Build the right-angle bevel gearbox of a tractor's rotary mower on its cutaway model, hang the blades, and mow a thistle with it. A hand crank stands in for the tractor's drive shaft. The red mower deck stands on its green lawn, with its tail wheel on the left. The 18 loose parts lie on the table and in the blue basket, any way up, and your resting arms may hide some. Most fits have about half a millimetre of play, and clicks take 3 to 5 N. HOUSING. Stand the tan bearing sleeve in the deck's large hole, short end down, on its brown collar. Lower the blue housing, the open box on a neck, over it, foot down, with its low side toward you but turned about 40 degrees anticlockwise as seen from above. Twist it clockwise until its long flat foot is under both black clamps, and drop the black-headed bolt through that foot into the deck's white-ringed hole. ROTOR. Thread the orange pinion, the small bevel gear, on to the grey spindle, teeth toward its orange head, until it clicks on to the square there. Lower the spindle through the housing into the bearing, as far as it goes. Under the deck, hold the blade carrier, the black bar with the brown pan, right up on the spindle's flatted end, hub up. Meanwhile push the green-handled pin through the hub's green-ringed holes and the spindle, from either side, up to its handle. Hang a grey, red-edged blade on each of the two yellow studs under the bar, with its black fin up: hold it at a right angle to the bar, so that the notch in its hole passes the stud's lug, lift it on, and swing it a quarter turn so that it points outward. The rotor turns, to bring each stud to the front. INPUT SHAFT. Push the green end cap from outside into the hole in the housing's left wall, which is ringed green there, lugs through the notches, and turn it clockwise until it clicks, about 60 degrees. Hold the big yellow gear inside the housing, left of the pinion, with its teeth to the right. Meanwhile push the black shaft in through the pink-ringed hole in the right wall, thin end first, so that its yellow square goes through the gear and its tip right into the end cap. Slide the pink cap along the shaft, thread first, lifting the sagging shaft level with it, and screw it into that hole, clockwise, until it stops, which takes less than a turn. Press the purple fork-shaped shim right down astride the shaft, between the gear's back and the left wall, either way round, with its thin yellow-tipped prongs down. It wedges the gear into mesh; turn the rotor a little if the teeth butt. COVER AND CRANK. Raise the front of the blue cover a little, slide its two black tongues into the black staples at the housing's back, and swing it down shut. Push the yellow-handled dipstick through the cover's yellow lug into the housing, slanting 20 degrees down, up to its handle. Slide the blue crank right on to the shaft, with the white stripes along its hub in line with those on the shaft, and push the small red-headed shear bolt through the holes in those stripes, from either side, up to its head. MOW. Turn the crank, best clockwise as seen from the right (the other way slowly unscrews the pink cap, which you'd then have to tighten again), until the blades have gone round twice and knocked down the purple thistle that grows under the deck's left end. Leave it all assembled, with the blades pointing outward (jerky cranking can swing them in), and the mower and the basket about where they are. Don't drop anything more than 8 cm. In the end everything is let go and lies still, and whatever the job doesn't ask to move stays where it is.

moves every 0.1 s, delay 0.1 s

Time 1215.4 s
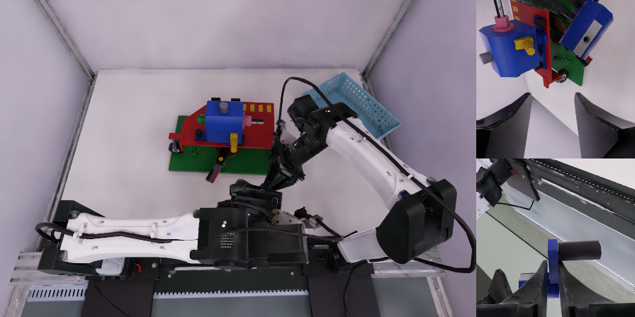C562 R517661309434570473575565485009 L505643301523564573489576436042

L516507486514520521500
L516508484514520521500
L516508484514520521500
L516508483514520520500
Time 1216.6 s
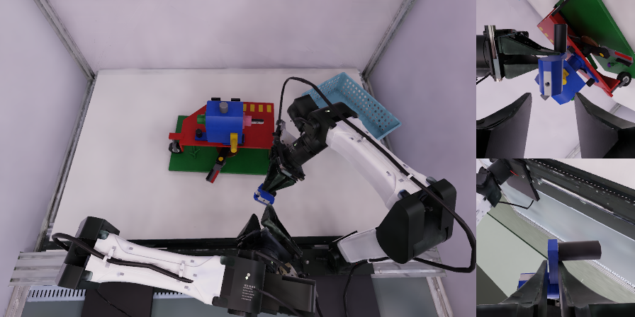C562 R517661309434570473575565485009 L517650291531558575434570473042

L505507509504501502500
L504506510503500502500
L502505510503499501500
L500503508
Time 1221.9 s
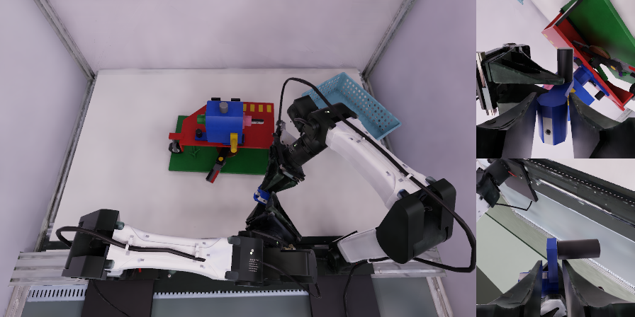C562 R517662309434570473575564485021 L521659302531555578433570478030

R499497500 L500497500
R499497500 L500497500
R500497500 L500497500
R505494503 L501497500
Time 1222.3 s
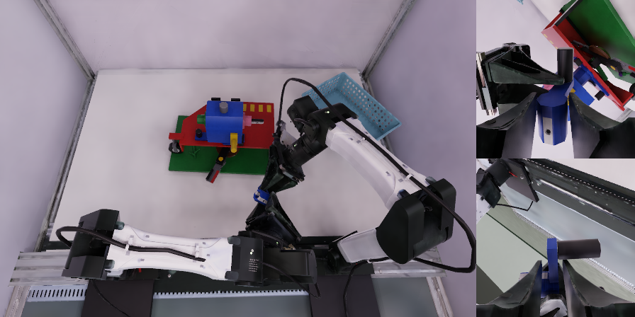C562 R517662309434570474575565485021 L521659302531555578433570478030

R510493505502499500500 L500497500
R513492507 L500497500
R511492506 L500497500
R512486506 L500497500
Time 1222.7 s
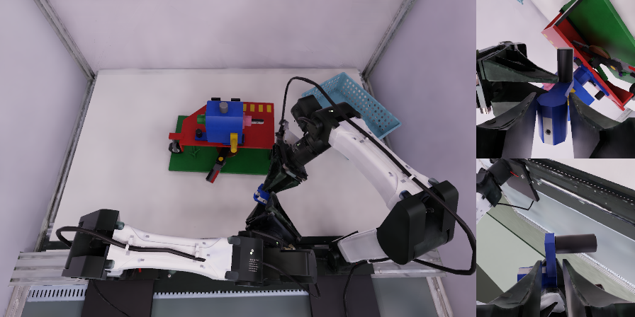C562 R519660310433570475574565485021 L521659302531555578433570478030

R514482506500499499500 L501497500
R512484505 L501497500
R509490504 L501497500
R505497500498498498500 L501497500
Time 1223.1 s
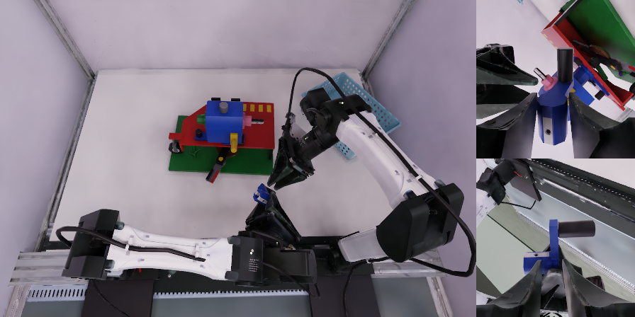C562 R522656312432570476574566485021 L521659302531555578432570478030

R503498501498498498500 L501497500
R502499502 L501497500
R502498503 L501497500
R502499503 L501498500
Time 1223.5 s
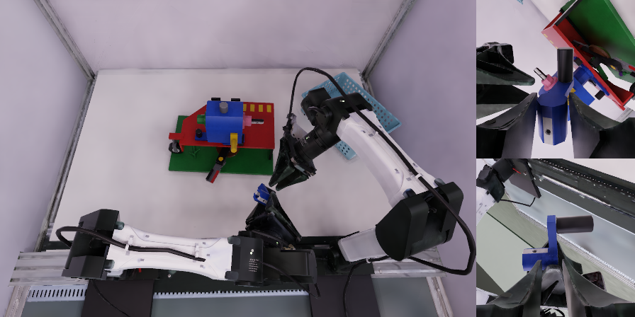C562 R522656311433570474574565484021 L521658302531555578433570478030

R502500502
hold
hold
hold
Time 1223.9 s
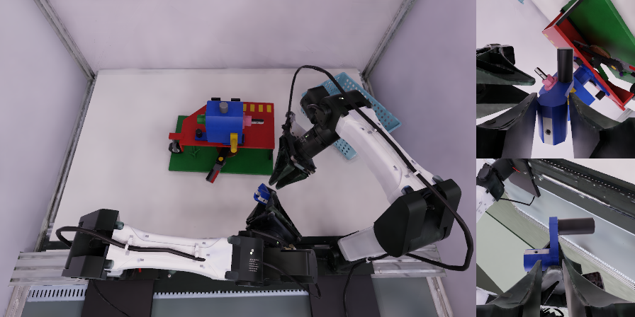C562 R522655312433570474574565485021 L521658302532555578433571478030

hold
hold
hold
hold
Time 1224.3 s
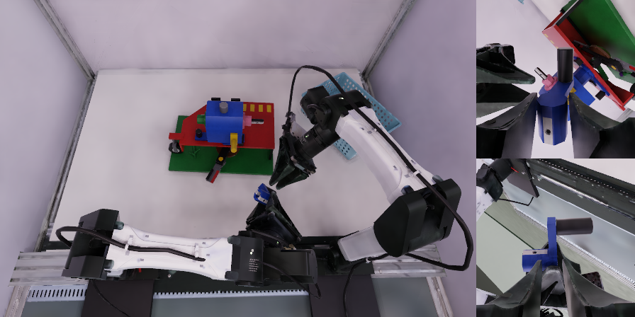C562 R522656312434570474575565486021 L521658302532555578433571478030

hold
R509490505501500502500
R518481509502500503500
R522481517508498507500
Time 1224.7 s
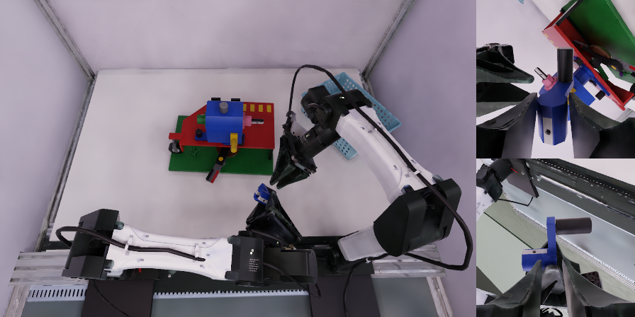C562 R524654314433570475574565486021 L521658302532555578433571478030

R521485518513495510500
R517494516517493513500
R513497517520492514500
R511498517522492515500 L502502514497498496490
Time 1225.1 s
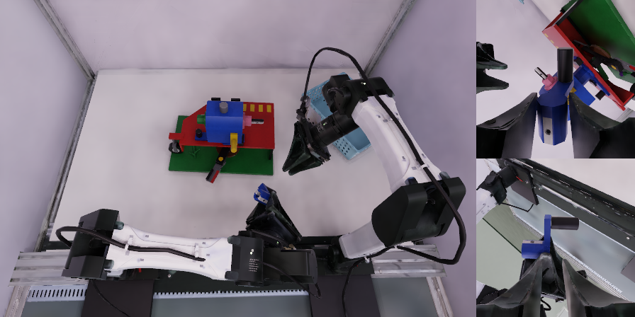C562 R532651321429568484570572496021 L521658302532554578433571478030

R510500517522492514500 L503505529494496493490
R506500514518493512500 L504506532493496492490
R506501514518493511500 L508505538490495489490
R506501514518494510500 L513505535489497486490
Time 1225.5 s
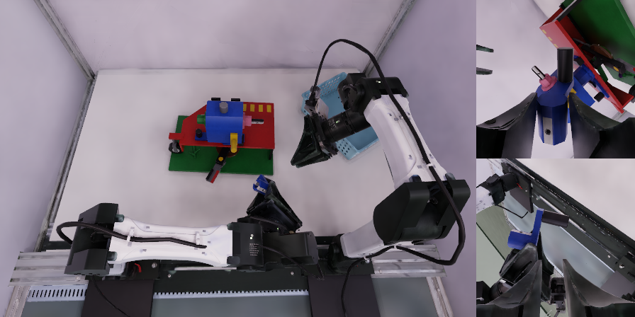C562 R536651326424564492563576513021 L520658312529555579438573472030

R506500514517495510500 L516504531489498485490
R509500517520495510500 L519499535488496483490
R511499518522495510500 L522494536488495481490
R508499515519495508500 L522496526490496484490
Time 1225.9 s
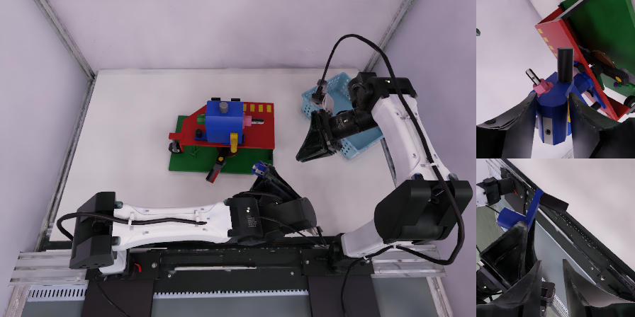C562 R540651330421561499558576528021 L522655323531556577450578463030

R509499516520495508500 L523500527489495484490
R509499517521495507500 L524504527489494485490
R507498515519496507500 L523505524489495487490
R510497518521496507500 L521504530488494485490
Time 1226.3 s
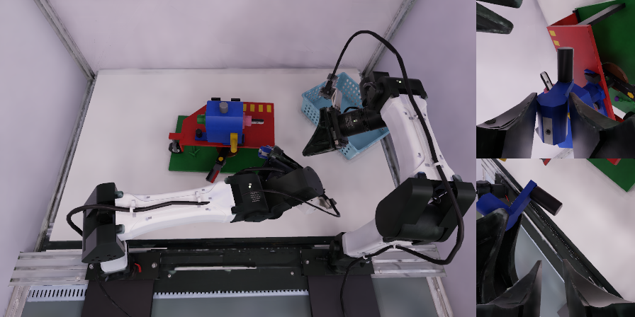C562 R544651334419558507555572542021 L527649333534554577467583456030

R511497519524496507500 L520505531487494485490
R507497516520496507500 L519509524488496488490
R510496518523497506500 L521516528485498487490
R512496519525496506500 L521523530483500487490
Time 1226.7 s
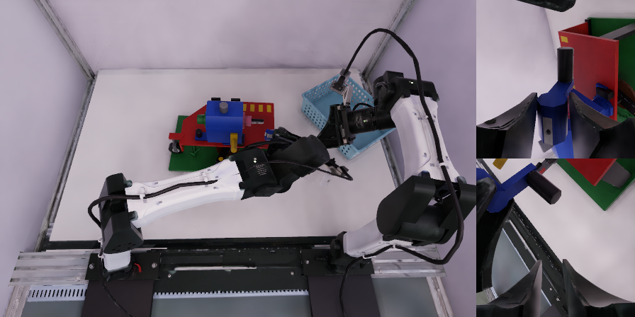C562 R549651339417554516553565555021 L530645342536554576482584449030

R516496521528496505500 L524529533481502487490
R519495522530496504500 L525533535480504487490
R519495522531496503500 L523537529480506489490
R518495521530496502500 L522537522481508489490
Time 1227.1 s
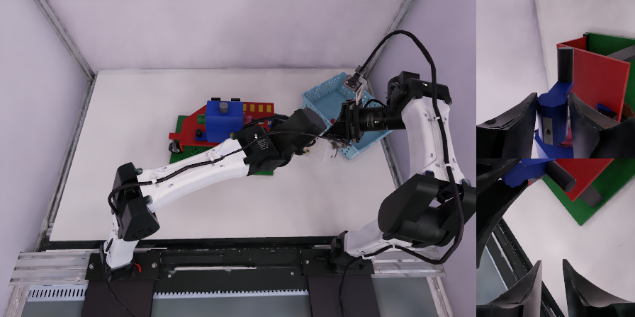C562 R556650345417548527551550570021 L533649355541559570493579439030

R511496516524496503500 L520531511485508492490
R510496514522497503500 L514525506487507492490
R508496512520497503500 L511518504490507493490
R509496511518498503500 L508516504491506493490
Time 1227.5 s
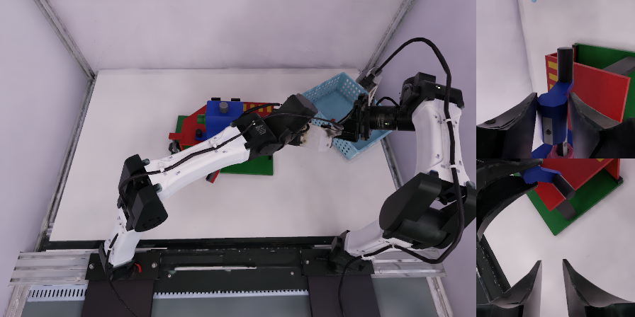C562 R561649349417543535551533580021 L534654359546563563494573432030

R506497509515498503500 L506515505492505493490
R504498507513498503500 L504514503494504494490
R502498506511498503500 L504513500495504495490
R502498506511498503500 L503509497496504495490
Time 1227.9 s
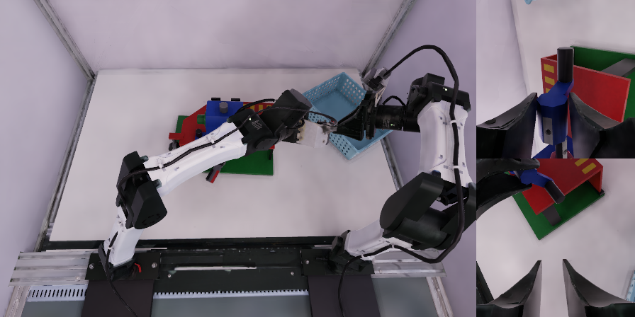C562 R565648352418540540551522583021 L532658361546565560493570429030

R503498505510499504500 L503502497497503494490
R503498505510498504500 L501498498497503493490
R502499505509499504500 L501493499498503493490
R499500503507498504500 L502491499498503492490
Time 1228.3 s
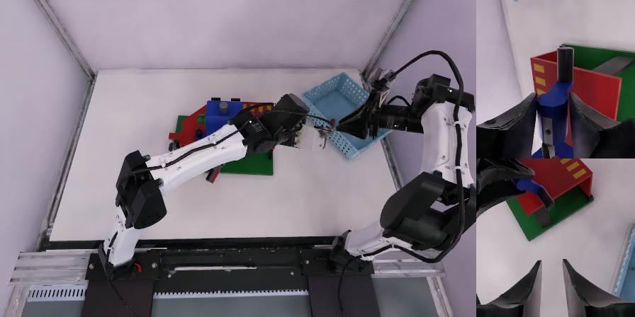C562 R567647353418538543551514585021 L531661360546567558492569428030

R496500502505499505500 L504490499499503492490
R495500501503499505500 L505493498498503493490
R494500500502499506500 L506495498498503493490
R494499500502499505500 L506496498498503494490
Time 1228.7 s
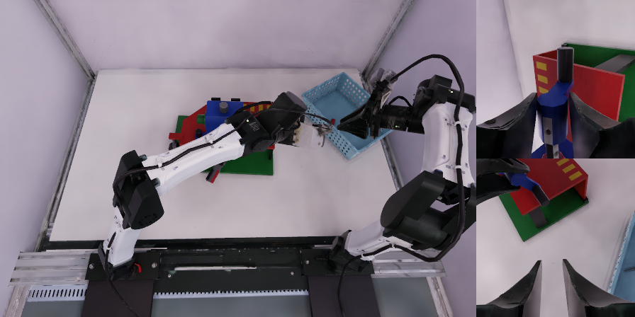C562 R568647354418538544551512585021 L531660361547566559493569428030

R494499499502499505500 L505495498498503494490
R495499499502499505500 L504495499499502495490
R496498499501499503500 L503496499499501496490
R498497500 L502499500
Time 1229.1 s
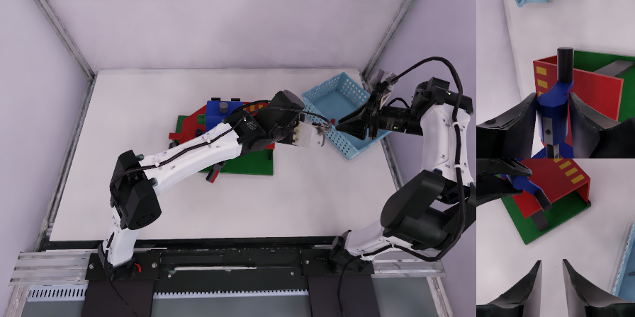C562 R567647354416534543550514586021 L532658360552564557495568427030

R499498500
L500503500
L499504500
L499503500
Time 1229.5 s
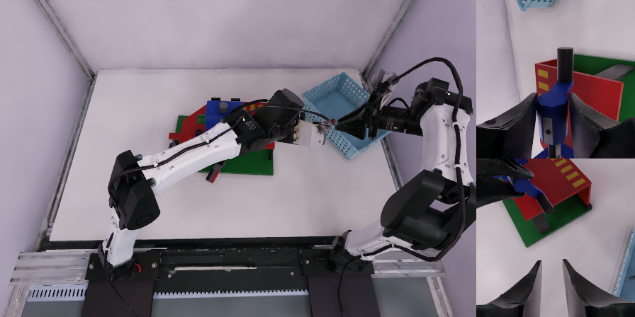C562 R566647354416533543549513586021 L532658360553564556496568427030

L496502500500498503490
L493501501500497503490
L493501501500497503490
L494502500500498503490
L494501500500498503490
L494501500500498503490
L494501500500498503490
L494501500500498503490
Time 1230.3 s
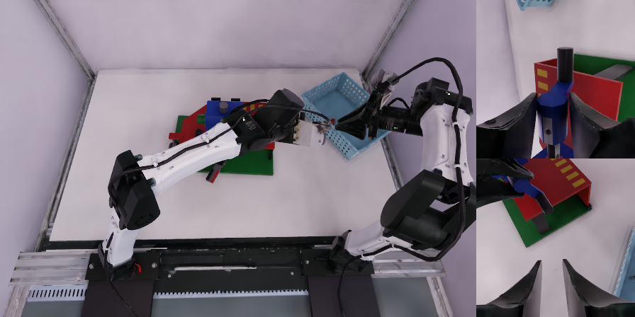C562 R566647354416533543549513586021 L532658360552564556496568427030

L495501500500499503490
L497500500
hold
L501497501
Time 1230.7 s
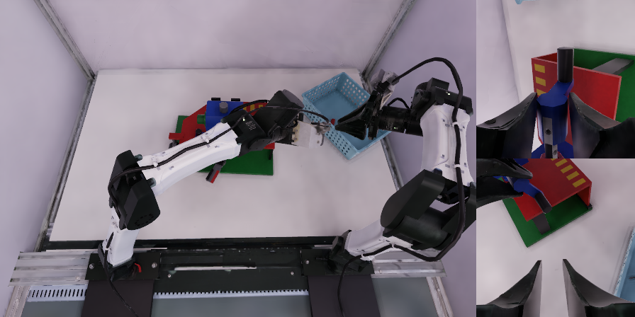C562 R566647354416533543549514586021 L530659360549566557495567426030

L502496501
L502496501
L502497501
L502499500
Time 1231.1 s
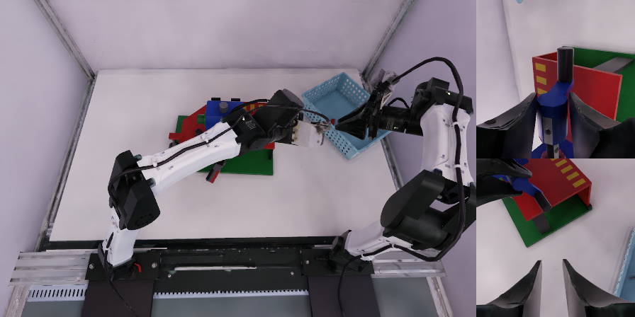C562 R566647354416533543549513586021 L530658360550566557495567426030

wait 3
L498500501501500500490
L495499501
L495500501
L493500501
L491500501
L492499501
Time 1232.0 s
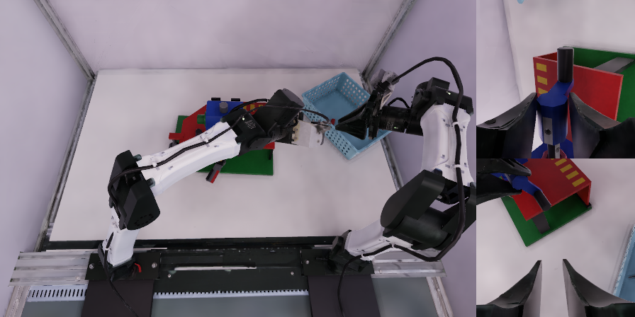C562 R567647354416533543550513586021 L530658360549566557495567426030

L494497502
L495498501
L496498501
L496499500
L496498501
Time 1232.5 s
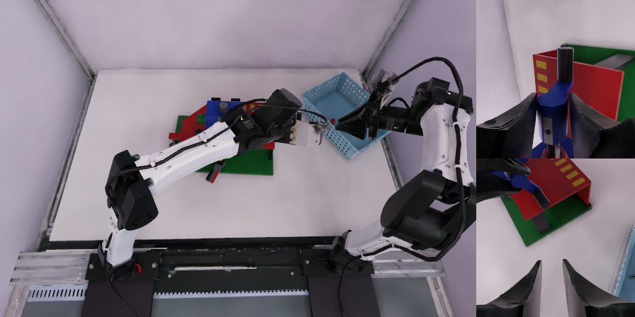C562 R567647354416533543550513586021 L529658360549566557495568427030

L497498500
L499498500
hold
L501498500
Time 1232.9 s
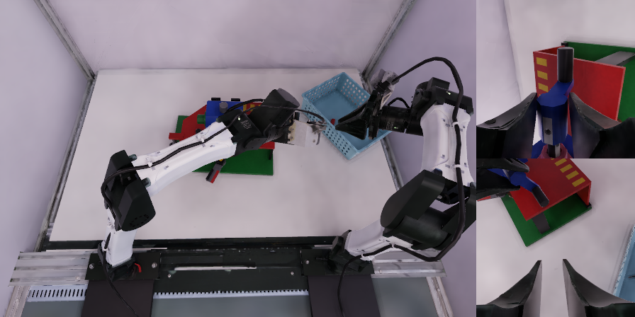C562 R567647354416533543550513586021 L528658361549565558495568427030

L501498500
L498499499501501500490
L494499499501503500490
L490499499501502500490
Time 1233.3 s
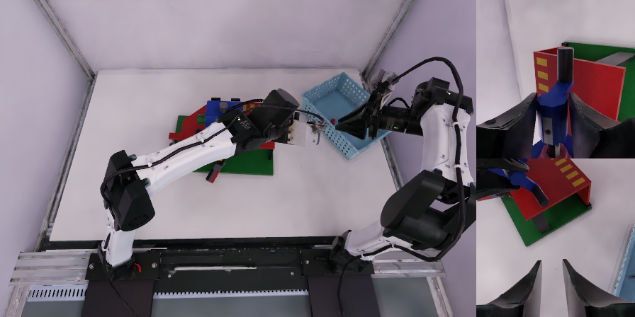C562 R567647354416533543550513586021 L527658360549565558495569427030

L489499501500501500490
L491499501500499499490
L495499501
L494499500
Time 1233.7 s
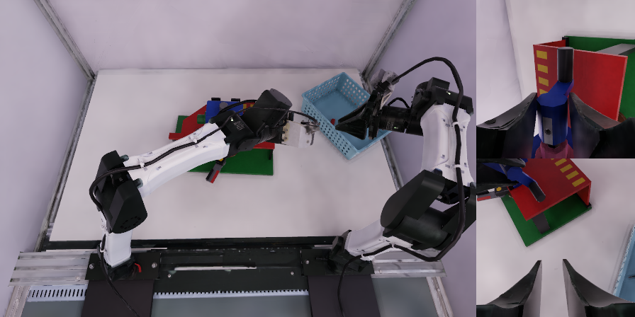C562 R567647354416533543550513586021 L524658361549565558495569428030

L493499501
L492499501
L495498501
L497499500
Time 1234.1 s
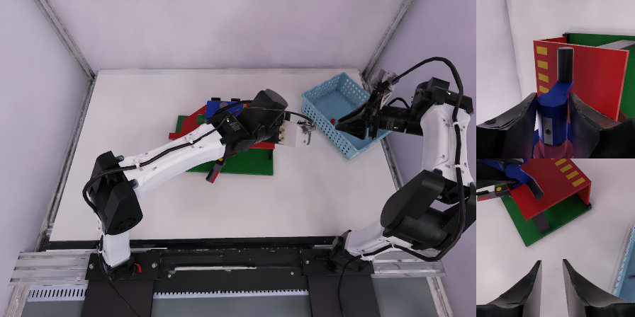C562 R567647354416533543550513586021 L522658361549564558496569428030

L499499500
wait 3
L499499500500499500514
L499499500500499500512
L499499500500499500511
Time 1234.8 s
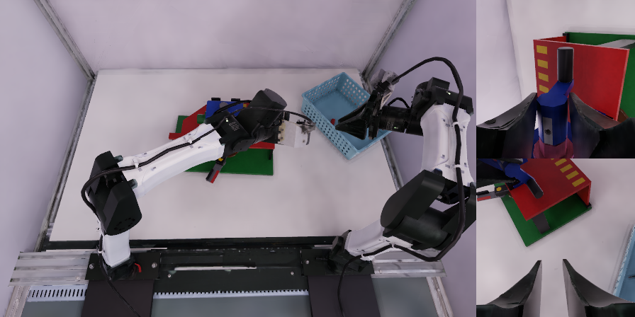C562 R567647354416533543550513586021 L522657361550564559496569428041

hold
L500504501
L501505501
L501505500
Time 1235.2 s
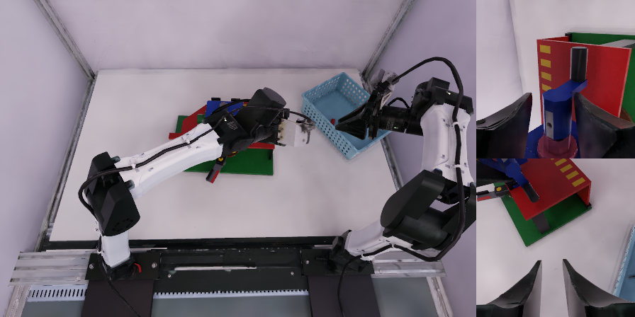C562 R567647354416533543550513586021 L521656361550563559497570428041

L501505495
L500504491498499502500
L500504489498499502500
L499498488499500502500
L498491487500501501500
L499491487
L499491488
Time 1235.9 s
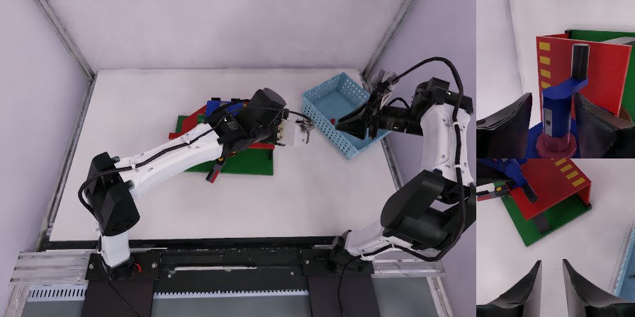C562 R567647354416533543550513586021 L521655360549564560497570428041

L500494490
L500499491
L501499492
L501499492
